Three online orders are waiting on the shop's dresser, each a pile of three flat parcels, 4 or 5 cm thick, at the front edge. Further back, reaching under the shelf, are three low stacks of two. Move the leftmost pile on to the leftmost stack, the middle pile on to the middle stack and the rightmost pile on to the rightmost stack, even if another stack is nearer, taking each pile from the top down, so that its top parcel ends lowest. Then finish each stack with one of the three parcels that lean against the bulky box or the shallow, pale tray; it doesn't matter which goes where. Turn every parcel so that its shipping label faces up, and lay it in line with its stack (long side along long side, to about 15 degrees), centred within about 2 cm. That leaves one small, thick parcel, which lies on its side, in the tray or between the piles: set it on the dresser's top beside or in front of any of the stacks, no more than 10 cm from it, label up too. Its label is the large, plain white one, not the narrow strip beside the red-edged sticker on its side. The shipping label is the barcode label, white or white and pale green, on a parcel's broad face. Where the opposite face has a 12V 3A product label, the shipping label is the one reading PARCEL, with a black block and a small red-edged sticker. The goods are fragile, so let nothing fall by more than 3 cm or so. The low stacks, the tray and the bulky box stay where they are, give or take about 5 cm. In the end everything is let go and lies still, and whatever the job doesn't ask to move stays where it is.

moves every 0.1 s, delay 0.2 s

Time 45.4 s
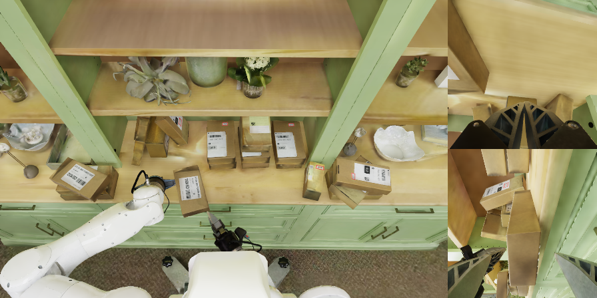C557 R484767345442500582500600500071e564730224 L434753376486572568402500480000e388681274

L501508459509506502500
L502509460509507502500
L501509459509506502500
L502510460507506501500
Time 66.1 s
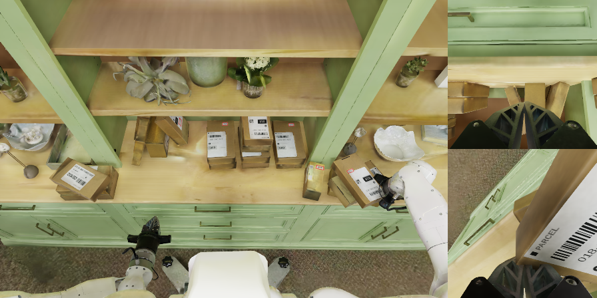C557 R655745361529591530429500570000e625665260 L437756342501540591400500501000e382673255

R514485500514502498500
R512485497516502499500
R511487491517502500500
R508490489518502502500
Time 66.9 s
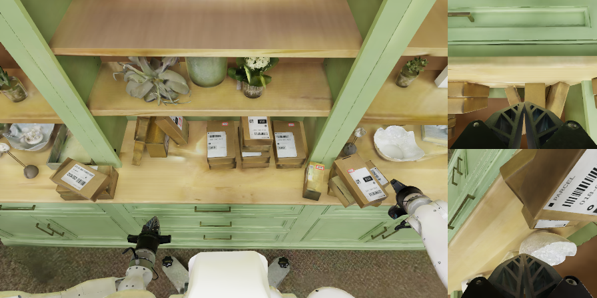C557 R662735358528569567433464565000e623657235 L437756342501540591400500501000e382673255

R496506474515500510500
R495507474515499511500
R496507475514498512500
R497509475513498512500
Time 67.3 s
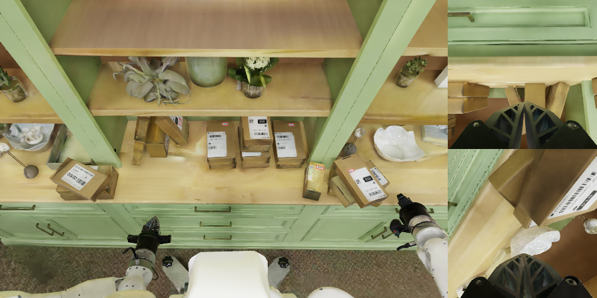C557 R659735350517553583438440551000e620655225 L437756342501540591400500501000e382673255

R496509478513498513500
R494510479512498514500
R492510482511497514500
R490510485510495514500
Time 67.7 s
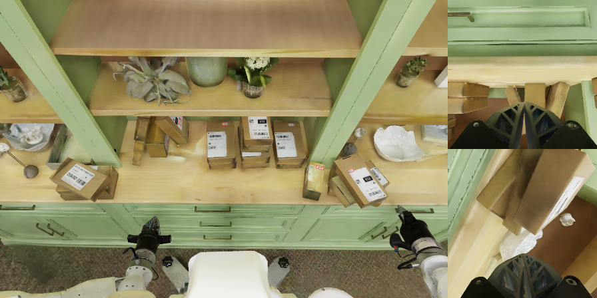C557 R655737342504538592450421535000e619657223 L437756342501540591400500501000e382673255

R489511487509494515500e509510519
R489511488509495515500e510511524
R486513490507494515500
R485513491507493515500
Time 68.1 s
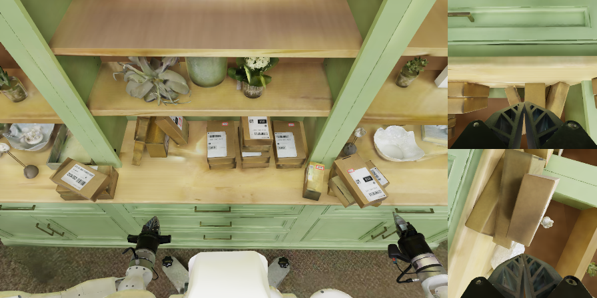C557 R649739338490522597467407517000e621662229 L437756342501540591400500501000e382673255

R487511494506493513500
R488512495503493511500
R490509497502495509500
R494507498501497505500
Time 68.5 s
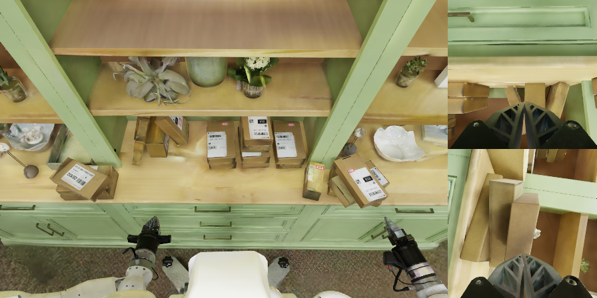C557 R643742335477509597485401505000e625667241 L437756342501540591400500501000e382673255

R494506498500497504500
R495504499501497504500e496520474
R497501501503498505500e494524469
R500496503505499505500
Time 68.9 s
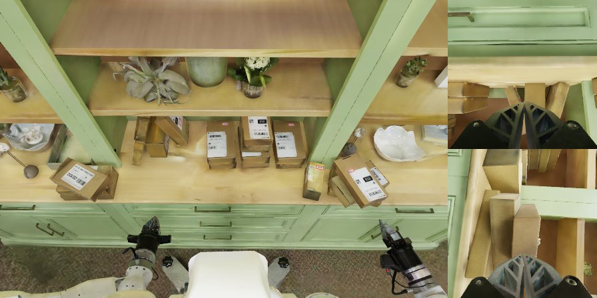C557 R639746333470507595493400505000e625672247 L437756342501540591400500501000e382673255

R498498503504498504500
R497500501503498504500
R500499501502500503500
R502499501e497506494
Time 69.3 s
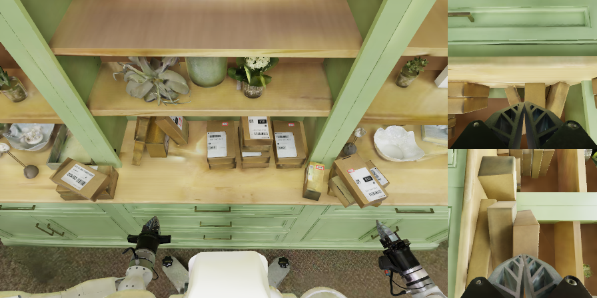C557 R637746334467501594499400500000e623679240 L437756342501540591400500501000e382673255

Re498503494
R502499500
hold
hold
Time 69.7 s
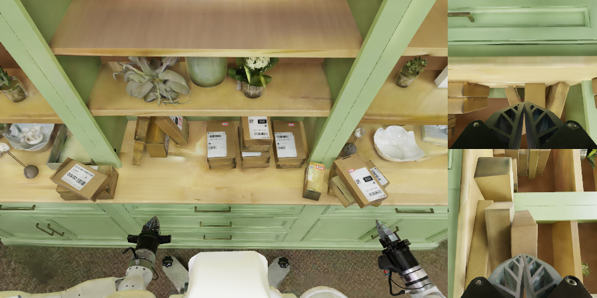C557 R638745334468499595500400499000e622682238 L437756342501540591400500501000e382673255

hold
R501501510499499500540
R502500520499499500540
R502497525501499499540
R502498525501498499540e496517504
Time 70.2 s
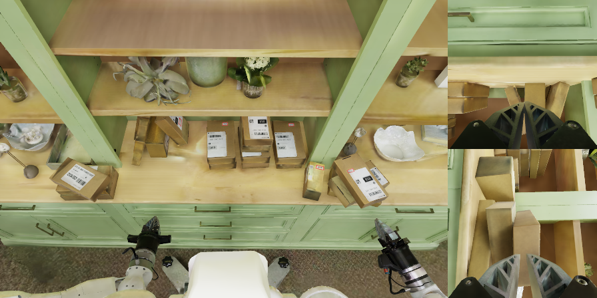C557 R638746338467501594501400501030e622683239 L437756342501540591400500501000e382673255

R503498527501498500527e495519505
R505494528502500500513
R503495522
R499498516
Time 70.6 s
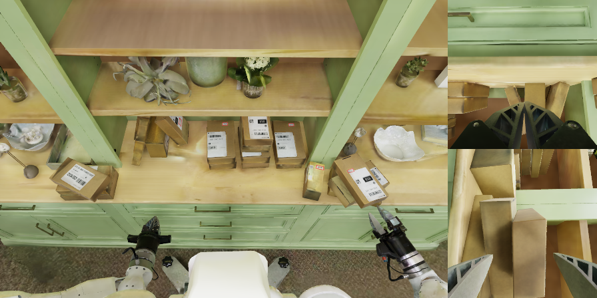C557 R639746348465501593500400501069e621689242 L437756342501540591400500501000e382673255

R497499514
R497499512
R497499507
R498500506
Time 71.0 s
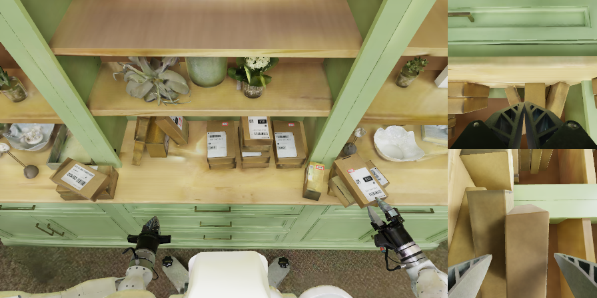C557 R638745353465500594500400500070e620691244 L437756342501540591400500501000e382673255

R497500506
R497499507
R497499507
R498499507
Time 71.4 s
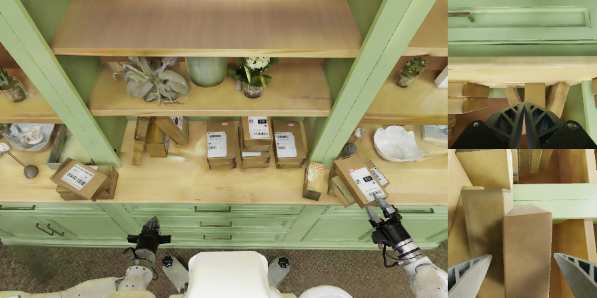C557 R637746355465501593500400501070e620692245 L437756342501540591400500501000e382673255

R497499507
R498499504
R499499502
hold
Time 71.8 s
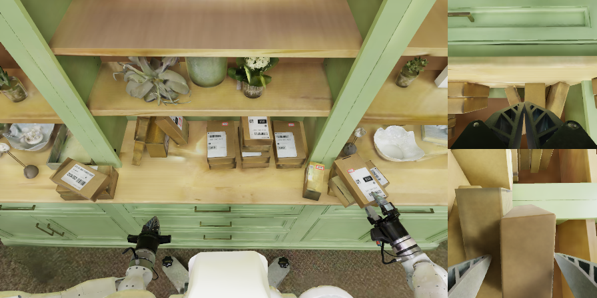C557 R636745357465500593500400500070e620692245 L437756342501540591400500501000e382673255

hold
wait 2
R500500500500500500460
R500500500500500500460
R500500500500500500460
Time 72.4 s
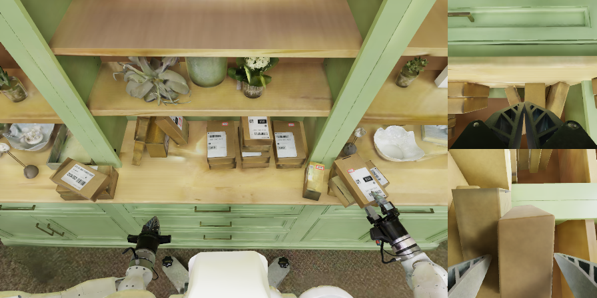C557 R636745358465500593500400500058e620692245 L437756342501540591400500501000e382673255

R500501500499500500460
R500501500500500500460
R500501500500499499460
hold
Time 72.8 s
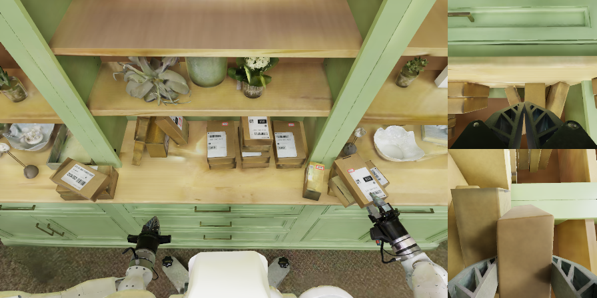C557 R636745358465500594500400500043e620692245 L437756342501540591400500501000e382673255

hold
hold
hold
R498491496500501501490
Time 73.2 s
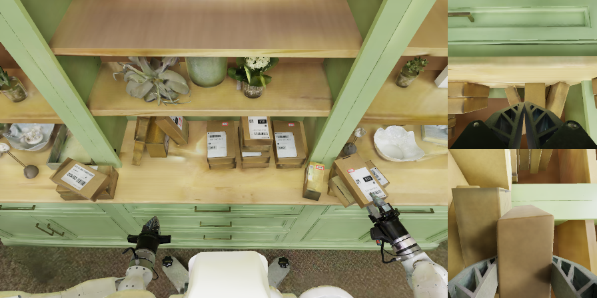C557 R636745358464500593500400500043e621690245 L437756342501540591400500501000e382673255

R495482493
R484475485501502501490
R480476480502504501490
R479488483
R471484479501503502490
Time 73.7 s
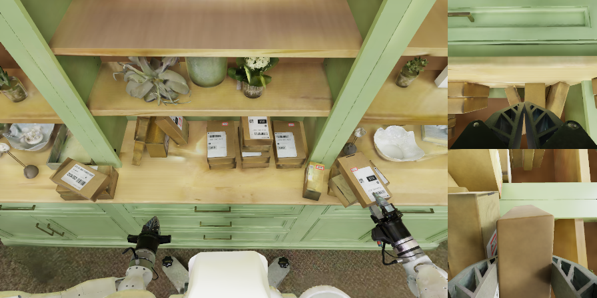C557 R634737353469499595500400498043e623680240 L437756342501540591400500501000e382673255

R465472475503505503490
R465471477503505503490
R468474484503504502490
R468477488503503501490
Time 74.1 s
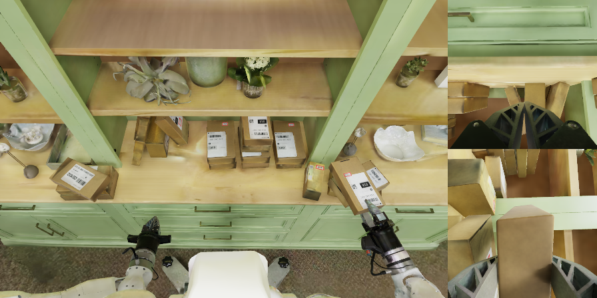C557 R622732344475498597502400499043e621671228 L437756342501540591400500501000e382673255

R467480490502503501490
R465482493502503501490e493487486
R464483494502503501490e495487491
R463487497
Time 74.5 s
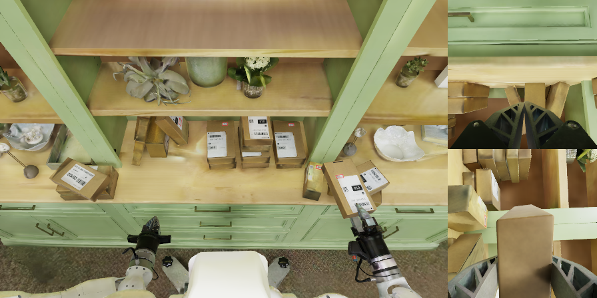C557 R609726340480497598503400497043e616667217 L437756342501540591400500501000e382673255

R462489500501502500490
R462490501501502500490
R461490504501502501490
R462492507501503500490e507503512
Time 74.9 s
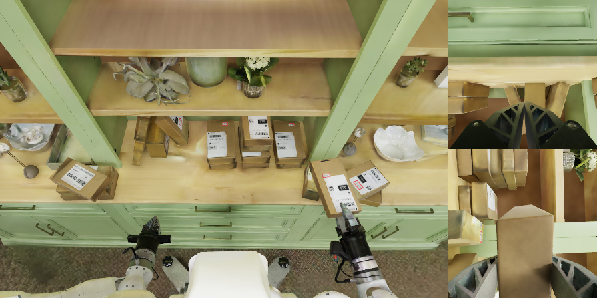C557 R595723339484497599502400497043e615665216 L437756342501540591400500501000e382673255

R461491510501502500490e511505518
R462492515500502501490
R465492520500504501490
R465490522501504500490
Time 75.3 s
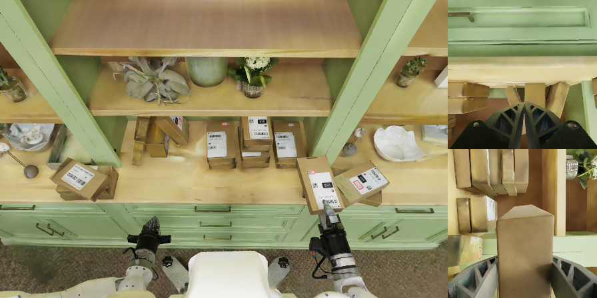C557 R582723342489499599501400499043e618668221 L437756342501540591400500501000e382673255

R471492527501503500490
R477494533500502501490
R481494533501502500490e506521542
R486493535502501500490e500525528
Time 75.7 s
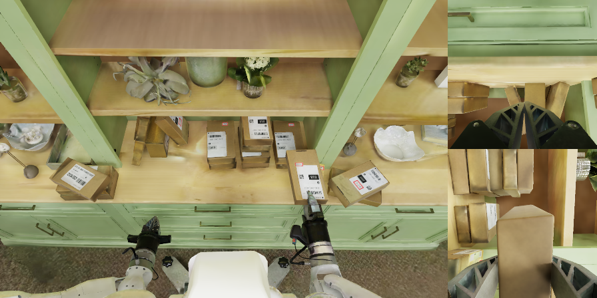C557 R572724352497503600501400503043e622676234 L437756342501540591400500501000e382673255

R491496538501500500490
R495495538501501499490
R497495538501501500490
R499496539501501500490e488533509
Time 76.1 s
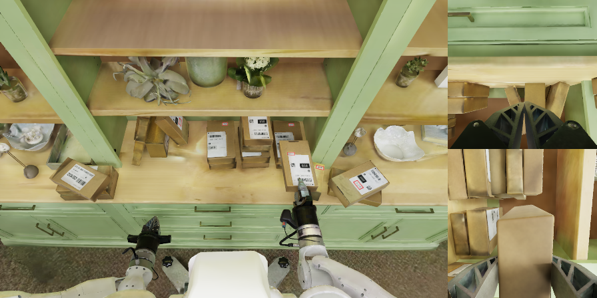C557 R568726365498506600500400506043e621687244 L437756342501540591400500501000e382673255

R500497538e487531510
R501498538501501500490
R501500538500500500490
R502498538500499500490
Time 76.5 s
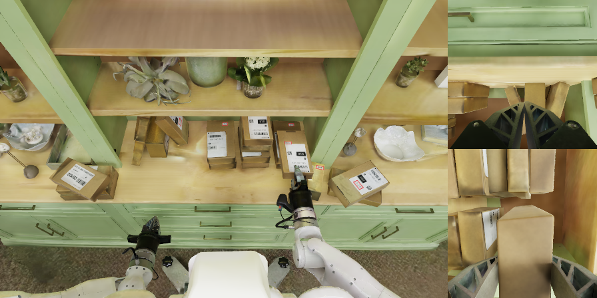C557 R568729379499509600500400509043e617698249 L437756342501540591400500501000e382673255

R503499538
R504499539500500500490e486521518
R503499533e487517516
R505497530501500500490
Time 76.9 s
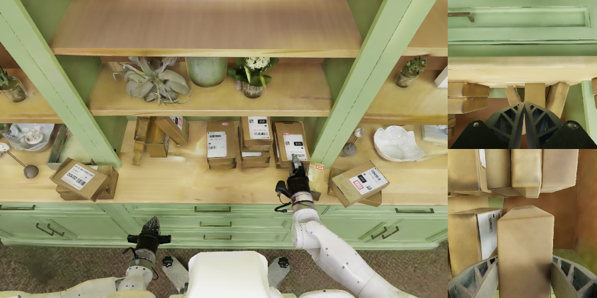C557 R568733394497513599500401513043e614705256 L437756342501540591400500501000e382673255

R504498527
R503497521501500500490
R502497518500500500490
R501497516
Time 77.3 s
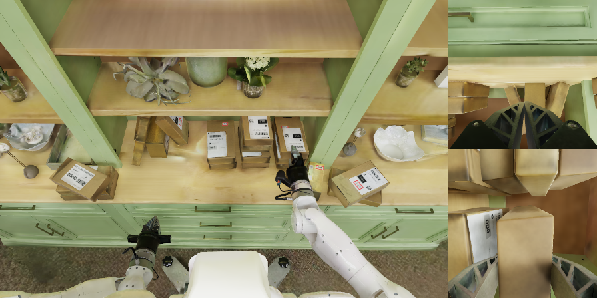C557 R569735403498514599500401514043e610709262 L437756342501540591400500501000e382673255

R502496514
R501495510501499500490
R501497507
R501498505e495506500
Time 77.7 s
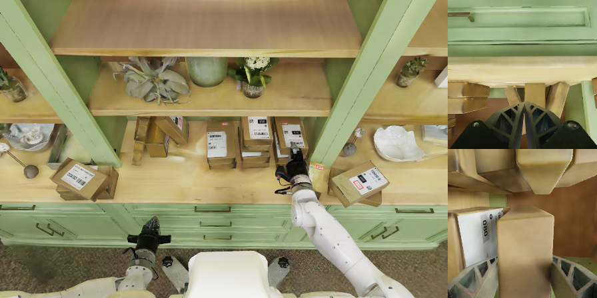C557 R570737408497516599500401516043e608711265 L437756342501540591400500501000e382673255

R501500504e494507499
R501500503
R502500503
R501499503
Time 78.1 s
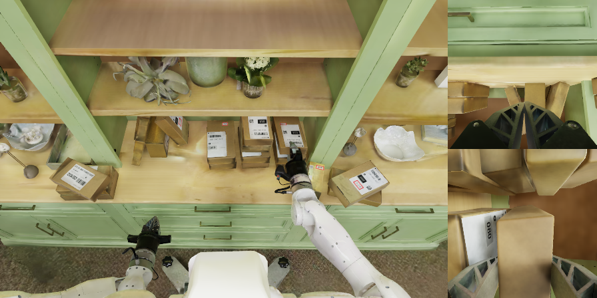C557 R569738409496516599500401516043e607712265 L437756342501540591400500501000e382673255

R501498502
R501498501
R501498501
R501497501
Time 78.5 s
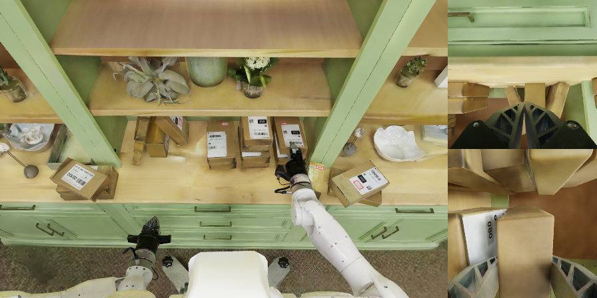C557 R570739409496515599500401515043e606713265 L437756342501540591400500501000e382673255

R501497501
R501498501
R501498501
R500498501
R500498501
R500498501
R500498500
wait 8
R500502502494500500522
R500504503488500499522
R500504503485500499518
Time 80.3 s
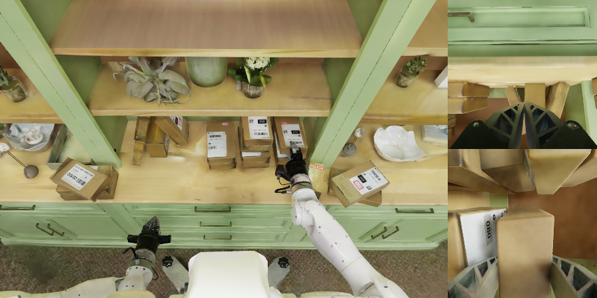C557 R570738409496517598500402517044e607712266 L437756342501540591400500501000e382673255

R498501503485500499500
R498499494492500500500
R499498486
R500505479
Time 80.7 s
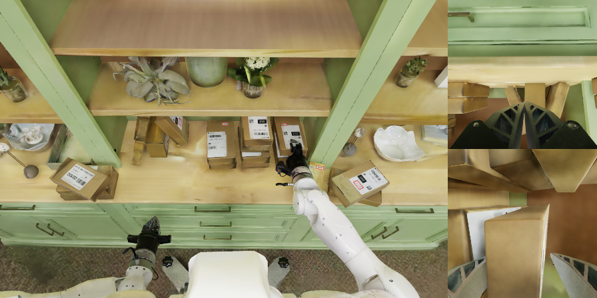C557 R570739410497534594499406534062e609708269 L437756342501540591400500501000e382673255

R501505478
R500504480
R500504482
R500505485
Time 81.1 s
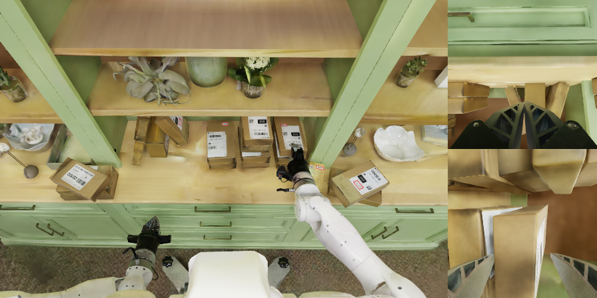C557 R570739402497534594499406534063e612705265 L437756342501540591400500501000e382673255

R500497488e503498491
R501489490e504496492
R501492494
R500500497
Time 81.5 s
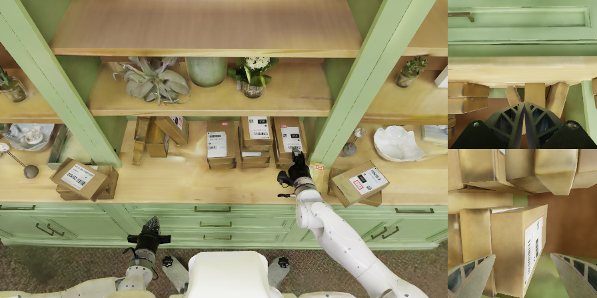C557 R570735397497534594499406534063e614703261 L437756342501540591400500501000e382673255

R500506498
R500505499
R500505499
R500505499
R500504499
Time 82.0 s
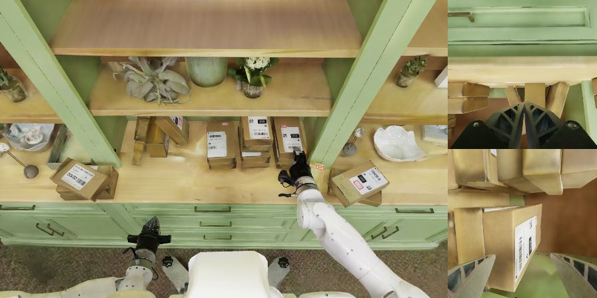C557 R570735397497534594499406534063e614703260 L437756342501540591400500501000e382673255

R500503499
hold
hold
hold
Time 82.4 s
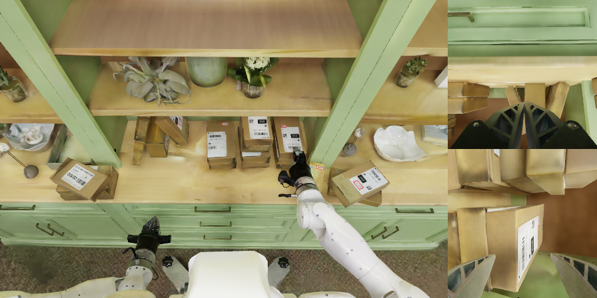C557 R570736397497535594499406535063e615703260 L437756342501540591400500501000e382673255

hold
R508498487501505500511
R516496474503510500511
R514495472504509500507
R514496471504509499500
R518495470504510499500
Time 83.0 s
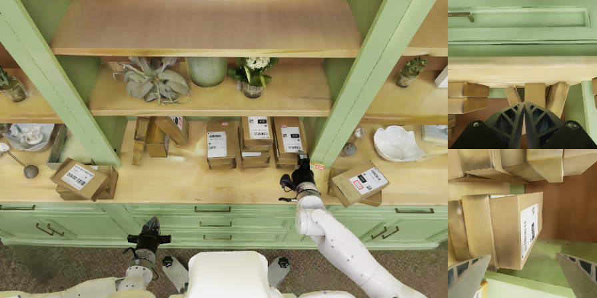C557 R575735389507532595503405532073e615702255 L437756342501540591400500501000e382673255

R513497474503508499500e493510475
R515499474503509499500e489514473
R519501471503511500500
R518500472503510499500
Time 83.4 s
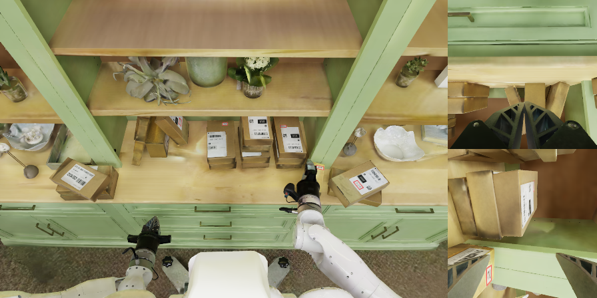C557 R582733379521527594505404526073e614704246 L437756342501540591400500501000e382673255

R519502473503510499500e484513472
R521504472504511499500e476520466
R522508472503512500500
R523510475502512499500
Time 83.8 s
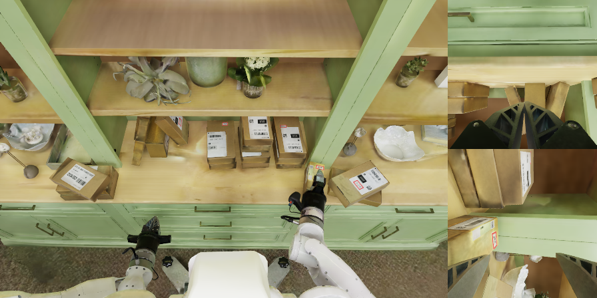C557 R590734368535521591507402520073e608709236 L437756342501540591400500501000e382673255

R524513476503512498500
R522515479502511499500e466518476
R522521483502511498500e461520481
R523524486503511498500
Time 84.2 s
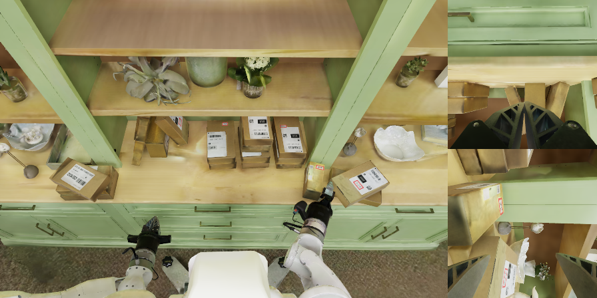C557 R599738358550517585507401515073e596716226 L437756342501540591400500501000e382673255

R521525488503511498500
R514516493502508499500e464515494
R510514496502505499500e464514495
R511513496502505499500
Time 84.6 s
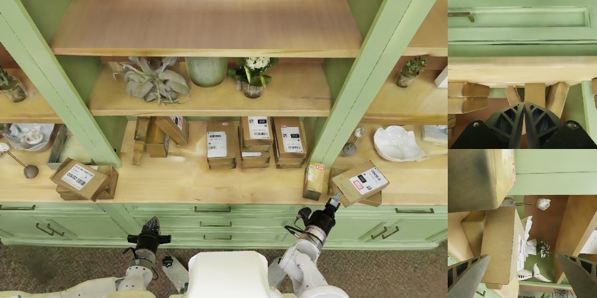C557 R606747354561512578506401510073e582723222 L437756342501540591400500501000e382673255

R511512497501505499500
R508508499502504499500e472509501
R507506500502503499500e468508500
R507507498501503500500
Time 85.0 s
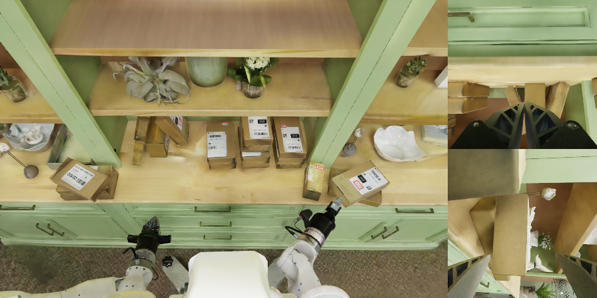C557 R609751353565509575505400507073e572727221 L437756342501540591400500501000e382673255

R507504499501503499500
R505503499e480504502
R505504499501502499500e477504502
R506505498
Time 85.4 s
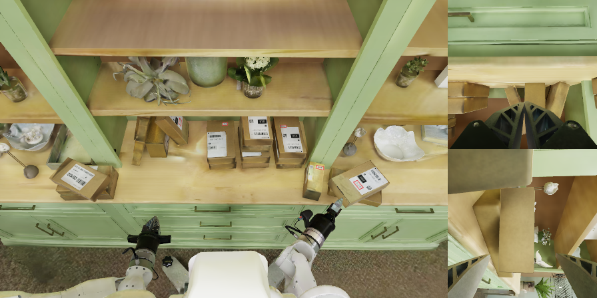C557 R611754353568508573505400506073e564729222 L437756342501540591400500501000e382673255

R504502500
R502499500e491501501
R501498500e491501501
R502499500
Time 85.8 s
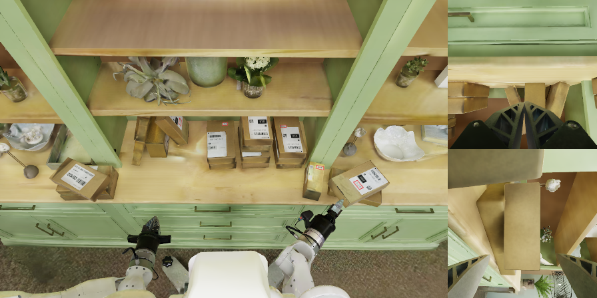C557 R612755352569507572505400506073e559730222 L437756342501540591400500501000e382673255

R502498500
R501498501
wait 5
R508500507
R515500513501501500500
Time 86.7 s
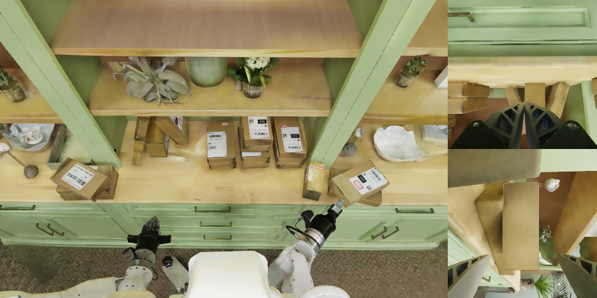C557 R612755352569507572505400506073e558730223 L437756342501540591400500501000e382673255

R514500511
R510501510
R510501510e497504509
R510501509e496504509
